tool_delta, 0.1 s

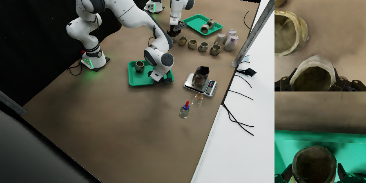R 99 832 784, -8 86 51, -99 0 -15, 90. L 275 831 1230, -1 100 1, -88 0 -47, 72. Camera 865, -5 79 61, 100 6 0

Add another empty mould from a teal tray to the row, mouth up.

R500499504500500500496 L502501503500501500518
